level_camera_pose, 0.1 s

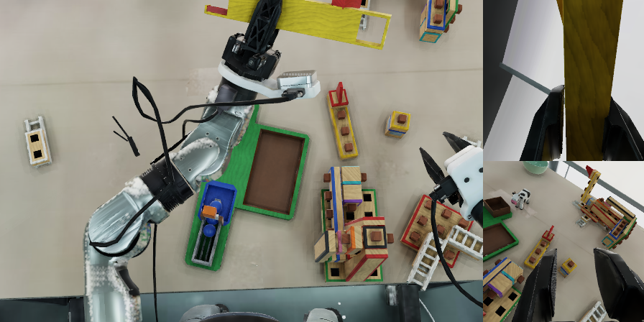R 268 688 240, -37 37 85, 81 -32 49, 33. L 44 512 361, 39 -65 65, 29 76 59, 21. Camera 928, 0 95 31, 100 0 0
R567672310463537585581468549033 L511628340539435565529576559021

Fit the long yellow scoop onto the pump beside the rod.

R567669312463537585579464550033 L517629337549437560516575565000
